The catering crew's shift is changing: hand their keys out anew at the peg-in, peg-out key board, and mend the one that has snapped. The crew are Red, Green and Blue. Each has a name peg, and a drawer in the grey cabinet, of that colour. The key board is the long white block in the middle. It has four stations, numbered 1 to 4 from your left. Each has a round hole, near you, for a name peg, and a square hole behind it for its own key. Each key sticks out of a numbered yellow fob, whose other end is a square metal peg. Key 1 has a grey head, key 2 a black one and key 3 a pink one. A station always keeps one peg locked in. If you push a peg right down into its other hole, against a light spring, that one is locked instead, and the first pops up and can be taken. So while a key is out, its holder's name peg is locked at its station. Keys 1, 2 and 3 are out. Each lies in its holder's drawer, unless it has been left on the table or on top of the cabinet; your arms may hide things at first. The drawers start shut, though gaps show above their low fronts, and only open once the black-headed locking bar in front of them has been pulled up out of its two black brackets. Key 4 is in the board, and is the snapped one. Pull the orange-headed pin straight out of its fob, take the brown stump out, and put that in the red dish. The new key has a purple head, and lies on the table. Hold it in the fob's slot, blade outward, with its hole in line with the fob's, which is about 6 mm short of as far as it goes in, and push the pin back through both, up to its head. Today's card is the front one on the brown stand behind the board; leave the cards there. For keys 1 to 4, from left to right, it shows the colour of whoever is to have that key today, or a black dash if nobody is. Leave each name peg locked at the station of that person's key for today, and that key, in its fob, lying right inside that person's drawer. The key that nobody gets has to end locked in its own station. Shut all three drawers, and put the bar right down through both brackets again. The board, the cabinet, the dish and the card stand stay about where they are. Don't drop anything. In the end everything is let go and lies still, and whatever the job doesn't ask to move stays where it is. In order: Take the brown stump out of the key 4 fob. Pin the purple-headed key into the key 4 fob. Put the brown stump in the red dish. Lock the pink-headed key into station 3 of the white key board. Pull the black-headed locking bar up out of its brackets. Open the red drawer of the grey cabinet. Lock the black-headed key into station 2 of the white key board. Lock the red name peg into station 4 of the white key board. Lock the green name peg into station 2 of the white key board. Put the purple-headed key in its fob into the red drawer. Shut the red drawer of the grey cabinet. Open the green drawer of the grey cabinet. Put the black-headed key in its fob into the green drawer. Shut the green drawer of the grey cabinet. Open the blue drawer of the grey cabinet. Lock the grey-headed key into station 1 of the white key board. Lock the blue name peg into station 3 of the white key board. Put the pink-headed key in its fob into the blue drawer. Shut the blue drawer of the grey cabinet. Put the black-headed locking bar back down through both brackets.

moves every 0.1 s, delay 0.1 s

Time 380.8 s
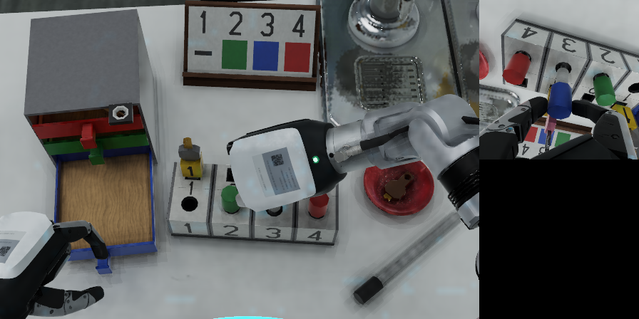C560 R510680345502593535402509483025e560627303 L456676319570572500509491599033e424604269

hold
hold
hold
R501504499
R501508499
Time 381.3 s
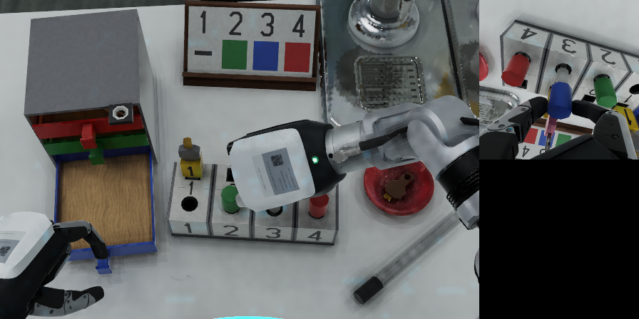C560 R510681345502594535402509483025e560628303 L456676319570572500509491599033e424604269

R501514499
R502516499
R502513499
R502511499
R502511499
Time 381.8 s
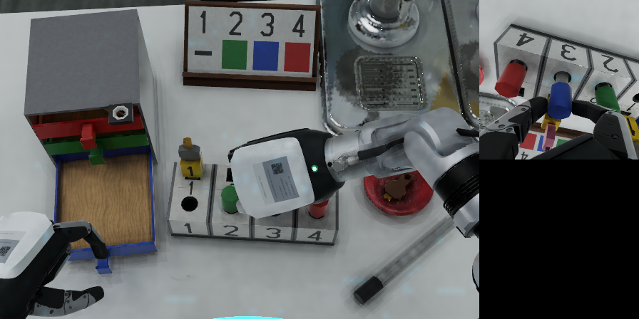C560 R510685345502593536402508483025e560630302 L456676319570572500509491599033e424604269

R502512499
R502512499e499499501
R502512499e499498501
R502511499
R502508499
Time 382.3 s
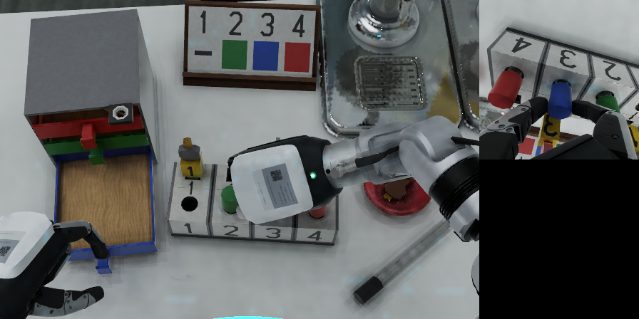C560 R510689345502593536402509483025e560630302 L456676319570572500509491599033e424604269

R502505499
R502505498
R503505498
R502505498
R502505498
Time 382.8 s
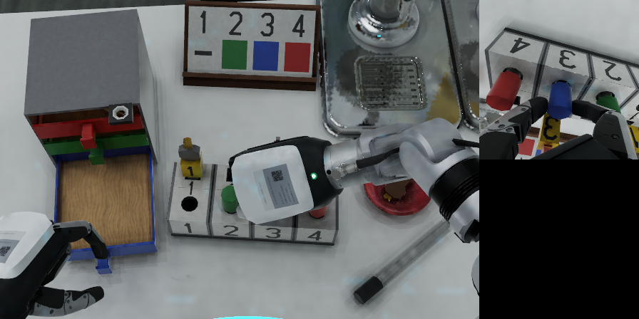C560 R510689345501593536402508483025e559630302 L456676319570572500509491599033e424604269

R502504498
R502504498
R502504498
R502504498
R502504498
R502504498
R502504498
R502503498
R501501499
R501501499499500498518
R501502499499500499518
R501502499499500499507
